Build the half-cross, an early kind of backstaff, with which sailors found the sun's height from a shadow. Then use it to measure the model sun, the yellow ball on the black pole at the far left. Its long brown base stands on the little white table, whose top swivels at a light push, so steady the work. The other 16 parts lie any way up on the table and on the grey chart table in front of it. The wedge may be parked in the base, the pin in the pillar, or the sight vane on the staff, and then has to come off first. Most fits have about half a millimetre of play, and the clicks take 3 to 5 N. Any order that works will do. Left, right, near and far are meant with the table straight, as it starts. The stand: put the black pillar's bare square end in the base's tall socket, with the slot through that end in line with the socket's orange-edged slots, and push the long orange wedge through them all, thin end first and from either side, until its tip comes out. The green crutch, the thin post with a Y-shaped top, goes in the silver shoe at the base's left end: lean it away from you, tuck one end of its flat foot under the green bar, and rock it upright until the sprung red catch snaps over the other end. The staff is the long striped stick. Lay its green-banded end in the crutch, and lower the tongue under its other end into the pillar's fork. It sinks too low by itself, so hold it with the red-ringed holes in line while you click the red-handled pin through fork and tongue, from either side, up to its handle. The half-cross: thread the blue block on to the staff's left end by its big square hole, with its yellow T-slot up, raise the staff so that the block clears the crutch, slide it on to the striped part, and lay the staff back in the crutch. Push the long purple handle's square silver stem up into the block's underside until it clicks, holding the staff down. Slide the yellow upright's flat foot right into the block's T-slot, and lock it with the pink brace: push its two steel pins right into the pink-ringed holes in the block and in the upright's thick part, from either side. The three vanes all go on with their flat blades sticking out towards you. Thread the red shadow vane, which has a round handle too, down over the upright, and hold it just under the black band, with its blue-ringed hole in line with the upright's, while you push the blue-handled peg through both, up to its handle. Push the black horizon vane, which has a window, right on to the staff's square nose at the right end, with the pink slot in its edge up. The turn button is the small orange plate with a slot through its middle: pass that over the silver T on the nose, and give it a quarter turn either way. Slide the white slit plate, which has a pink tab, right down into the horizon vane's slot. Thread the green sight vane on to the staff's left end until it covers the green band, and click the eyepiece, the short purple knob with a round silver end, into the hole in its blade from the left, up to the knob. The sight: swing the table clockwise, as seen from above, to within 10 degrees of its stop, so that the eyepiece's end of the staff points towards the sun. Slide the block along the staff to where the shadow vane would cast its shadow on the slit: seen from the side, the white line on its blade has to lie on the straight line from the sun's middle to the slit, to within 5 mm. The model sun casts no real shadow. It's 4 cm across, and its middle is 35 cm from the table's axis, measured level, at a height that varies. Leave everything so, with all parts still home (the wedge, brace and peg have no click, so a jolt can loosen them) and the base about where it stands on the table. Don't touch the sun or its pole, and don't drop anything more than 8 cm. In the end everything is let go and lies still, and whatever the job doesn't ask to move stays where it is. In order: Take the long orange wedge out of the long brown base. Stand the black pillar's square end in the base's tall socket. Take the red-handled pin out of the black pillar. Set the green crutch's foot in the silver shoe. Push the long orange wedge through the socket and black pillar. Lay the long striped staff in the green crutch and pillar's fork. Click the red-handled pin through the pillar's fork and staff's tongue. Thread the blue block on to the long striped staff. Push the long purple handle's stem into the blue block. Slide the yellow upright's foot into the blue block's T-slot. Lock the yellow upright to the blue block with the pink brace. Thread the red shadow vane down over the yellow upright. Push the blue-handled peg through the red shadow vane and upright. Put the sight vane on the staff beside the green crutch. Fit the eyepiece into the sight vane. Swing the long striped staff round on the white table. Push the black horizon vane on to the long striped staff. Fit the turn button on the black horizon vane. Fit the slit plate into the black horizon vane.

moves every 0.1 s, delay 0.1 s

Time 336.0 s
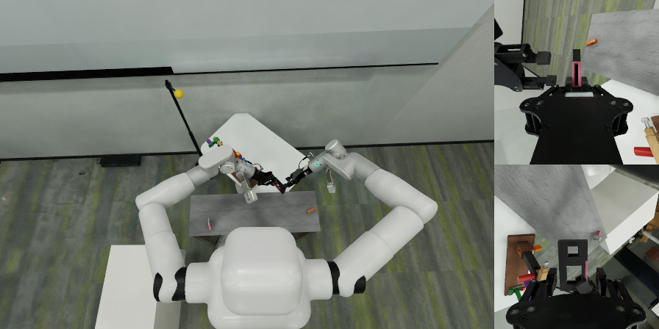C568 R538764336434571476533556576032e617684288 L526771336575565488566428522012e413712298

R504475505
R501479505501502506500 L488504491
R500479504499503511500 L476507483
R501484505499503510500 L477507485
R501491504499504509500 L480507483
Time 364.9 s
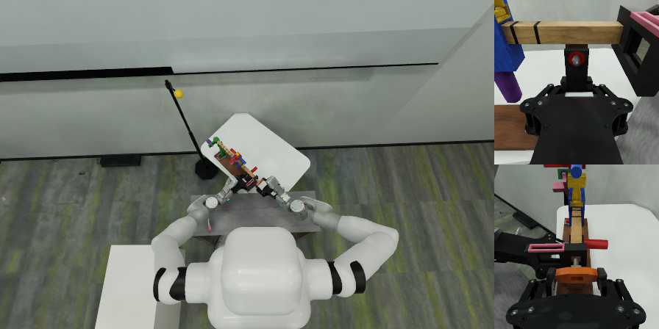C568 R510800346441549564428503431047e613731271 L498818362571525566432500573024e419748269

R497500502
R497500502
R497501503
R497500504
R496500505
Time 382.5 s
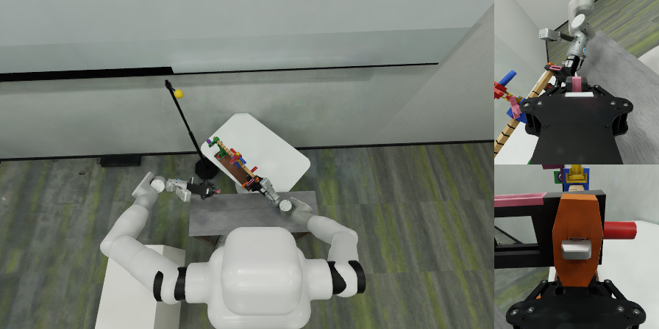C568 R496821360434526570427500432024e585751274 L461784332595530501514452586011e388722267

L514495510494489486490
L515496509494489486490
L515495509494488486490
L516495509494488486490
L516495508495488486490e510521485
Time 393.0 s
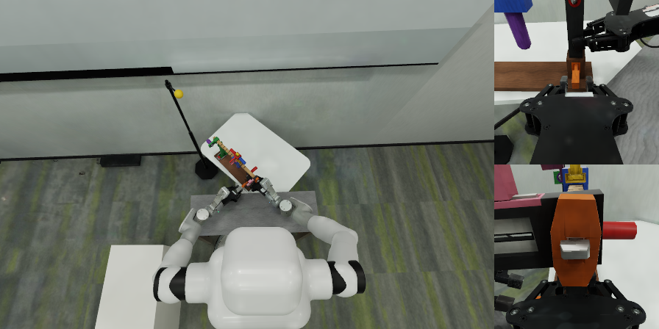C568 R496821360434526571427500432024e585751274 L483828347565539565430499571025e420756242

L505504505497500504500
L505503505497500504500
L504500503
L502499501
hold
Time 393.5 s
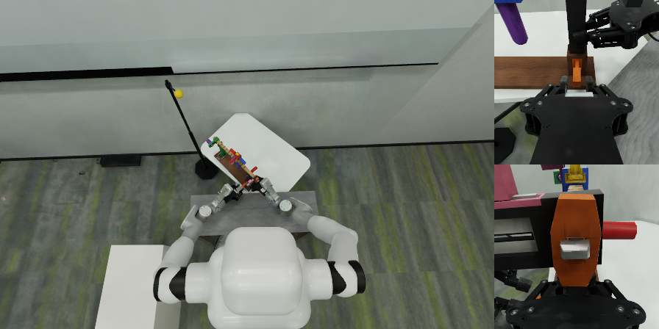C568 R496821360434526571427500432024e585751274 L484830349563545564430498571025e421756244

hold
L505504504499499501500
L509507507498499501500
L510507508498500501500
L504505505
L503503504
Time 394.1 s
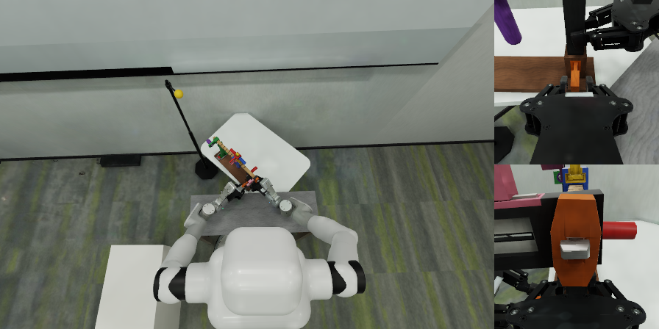C568 R496821360434526571427500432024e585751274 L487832352562547563429499571025e424756247

L504504504
L505504505
L503503504
L503503504
L504504505
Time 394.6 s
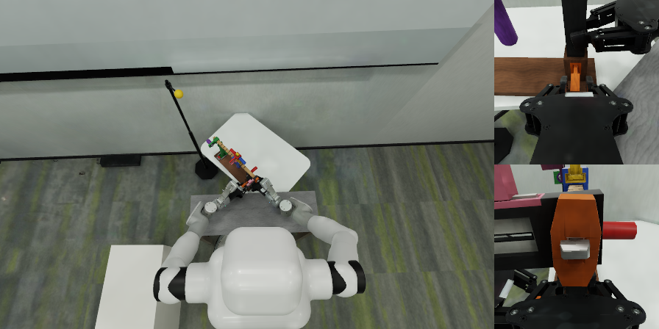C568 R496821360434526571427500432024e585751274 L489834354562547563429499571025e426757250

L503503503
L500501501500500500475
L499500500500500500475
L499500500500500500485
L500501499500500500490
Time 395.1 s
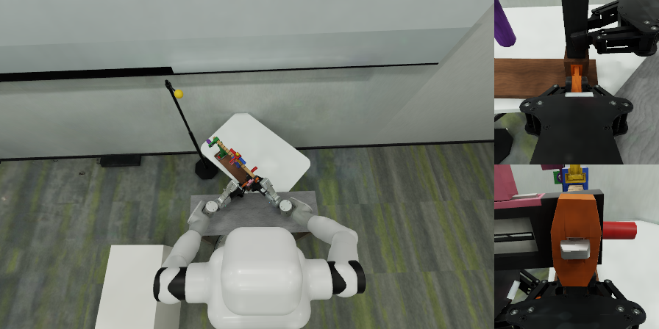C568 R496821360434526571427500432024e585751274 L490834355562547563429499571012e427757251

L500501499500500500490
L500500499500500500490
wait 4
L500500499498500502490
L499499498496500504490
L501498500497500503490
L502499502
L503499503
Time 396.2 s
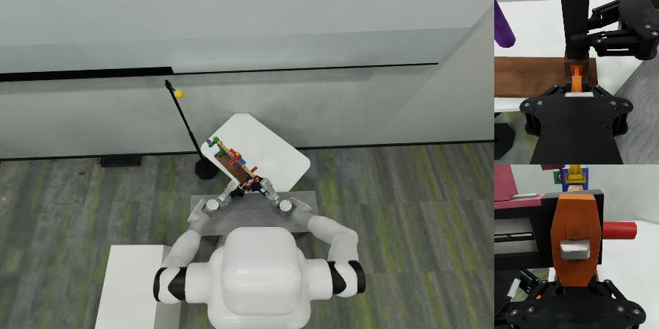C568 R496821360434526571427500432024e585751274 L490834355560552561429498570012e426756250

L505499504
L505499504
L505499504
L505499504
L505499504
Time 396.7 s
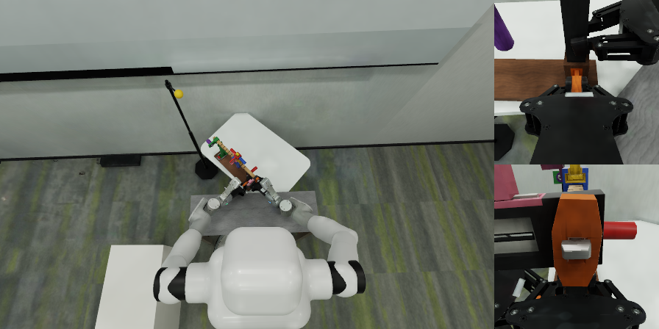C568 R496821360434526571427500432024e585751274 L491834356560552561429499570012e427757251

L504499503
L500500500
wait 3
R500500500500500500514 L500500500500500500515
R500500500500500500514 L500500500500500500515
R500500500500500500512 L500500500500500500513
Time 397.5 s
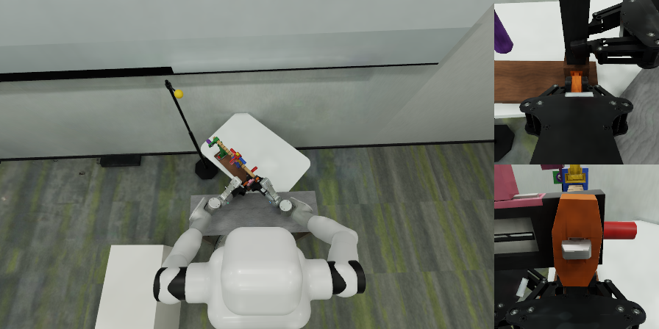C568 R496821360434526571427500432034e585751274 L492833356560552561429498570022e427757252

hold
hold
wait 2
R510497490 L492494492
R519494479 L484487484
R531496476 L477483484
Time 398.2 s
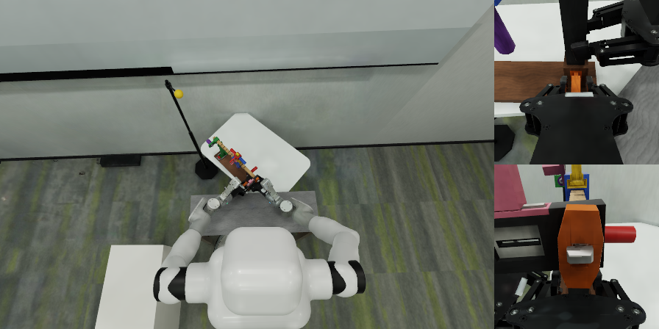C568 R499819357434525571427500432036e589749272 L489831353560552561429498571025e424756249

R535497478 L476480488
R532497484 L479481492
R530499489 L482484496
R527499493 L484486500
R524500495 L485488502
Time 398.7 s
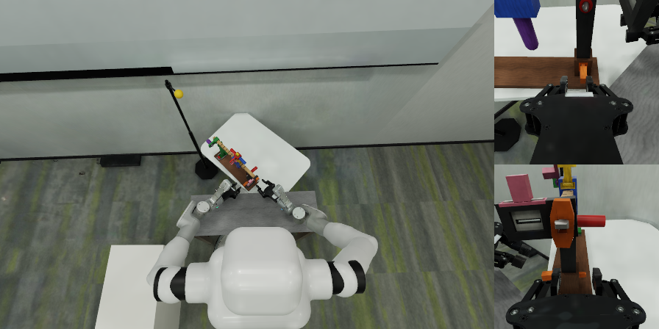C568 R513817350434525570427500431036e601745267 L479822350560552561429499571025e415753241

R520500496 L487490501
R513500498 L492494501
R511500499 L493496501
R510499499 L494496501
R511500499 L493495502
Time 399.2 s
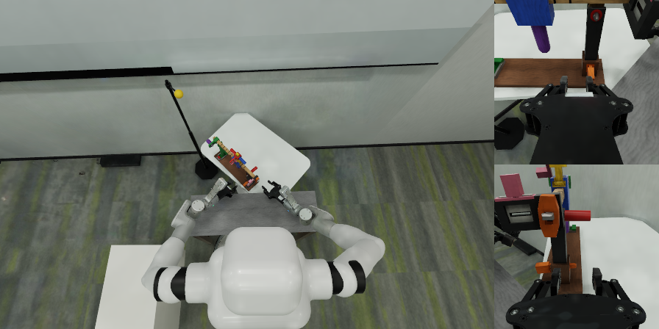C568 R519817349434525570427500431036e605743265 L475819350560552561429498571025e411752240

R510501499 L494495502
R510500499 L494496501
R510500499 L493496501
R509500499 L494496501
R506500500 L496498501
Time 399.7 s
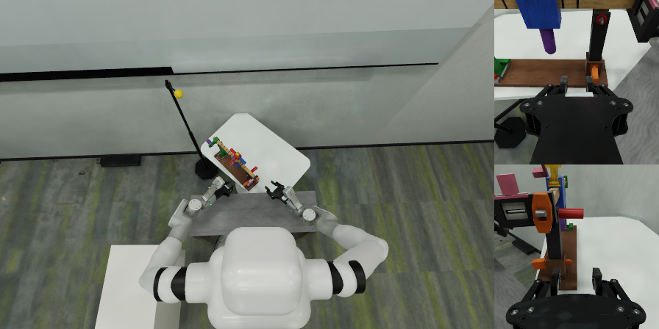C568 R523817348434525570427500431036e607742264 L472817351560552561429498571025e410751240

R503500500
R502500500
R502501500
R502501501
R502501501
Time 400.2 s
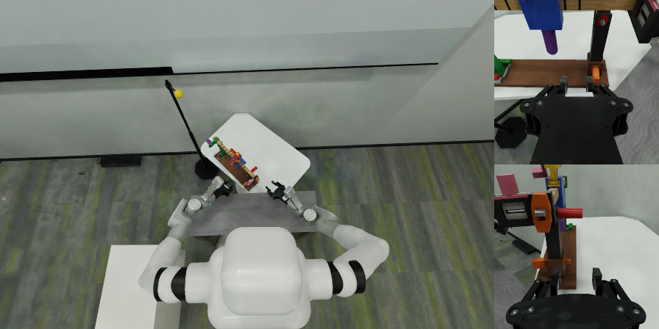C568 R523817348434525570427500431036e607741264 L472817351560551561429498571025e409751240

hold
hold
hold
hold
hold
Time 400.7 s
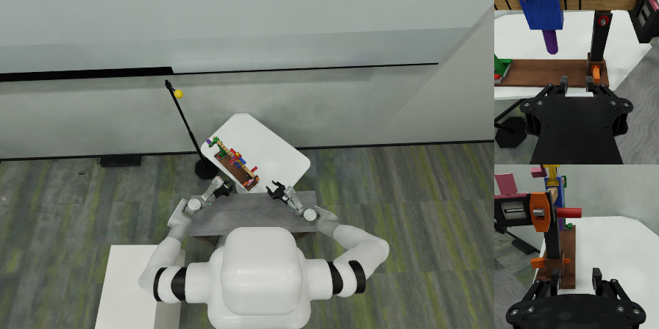C568 R523817348434525571427500432036e607741264 L472817351560552561429498571025e409751240

hold
hold
hold
hold
hold
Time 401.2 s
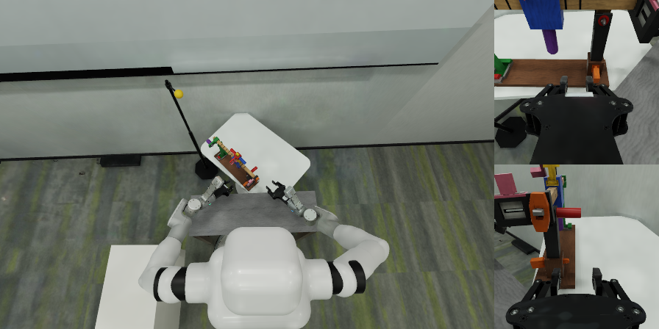C568 R523817348434525571427500432036e607741264 L472817351560552561429498571025e409751240

done
